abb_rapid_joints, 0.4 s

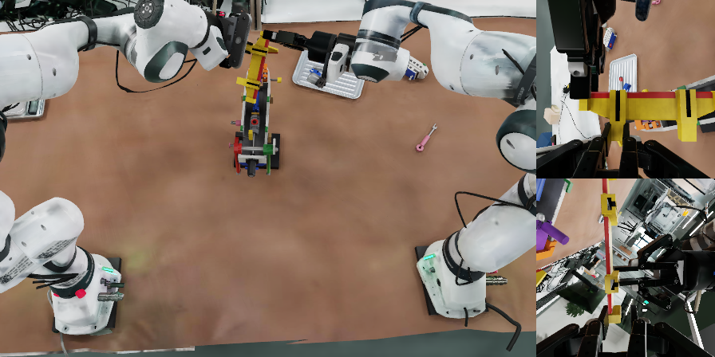R joints 33 4 3 -123 132 136 90, 521 -20 419, 37 93 -7, -54 28 79, 30. L joints 40 11 -85 -121 15 162 64, 510 41 392, 42 -51 -75, -75 26 -60, 18. Camera -271 20 1221, 43 -2 -90, -4 -100 0
T_ROB_R: MoveAbsJ [33.0,3.7,3.4,-122.6,131.7,136.2,89.5], vmax, fine, tool0;
T_ROB_R: g_MoveTo 30.0;
T_ROB_L: MoveAbsJ [40.0,11.1,-85.1,-120.6,15.0,162.5,64.0], vmax, fine, tool0;
T_ROB_L: g_MoveTo 17.9;

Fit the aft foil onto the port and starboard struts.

T_ROB_R: MoveAbsJ [32.8,6.0,4.0,-120.2,131.9,137.3,88.9], vmax, fine, tool0;
T_ROB_R: g_MoveTo 30.5;
T_ROB_L: g_MoveTo 0.1;
